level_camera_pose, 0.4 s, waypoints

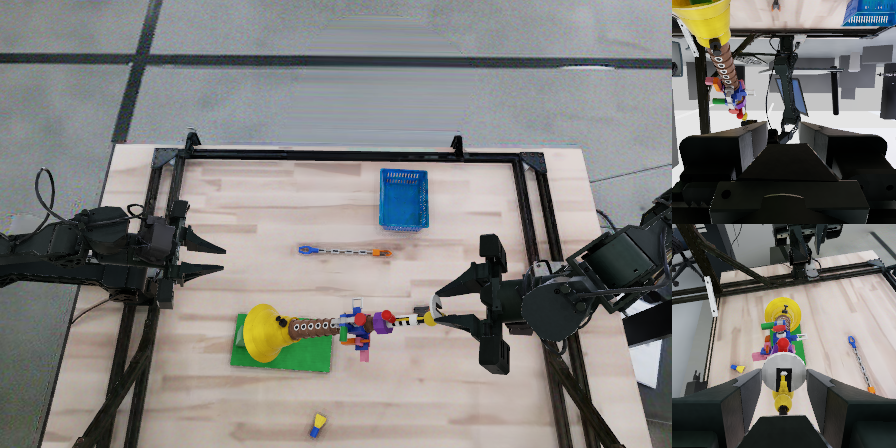R 157 689 181, -81 58 6, 14 9 99, 37. L -209 795 294, 97 24 -2, 2 0 100, 26. Camera 1045, 0 91 42, 100 0 0
R539672295419558506514509599037 L448699324597524498502500600026

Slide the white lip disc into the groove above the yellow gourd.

R541674295419558506513508599000 L448699324597524498502500600028
